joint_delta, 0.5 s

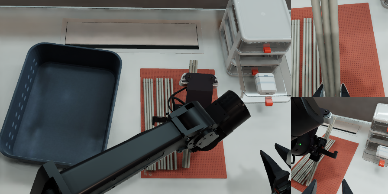R joints -18 29 30 -24 -40 -15, 247 -263 220, 85 40 -33, 42 -91 -1, 27. L joints -58 145 141 -59 -32 -47, 386 -142 97, 62 -4 -79, -6 -100 1, 18. Camera 4 0 861, 49 -5 -87, -2 -100 5

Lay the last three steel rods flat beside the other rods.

R500500500500500500501 L502558622395485465482
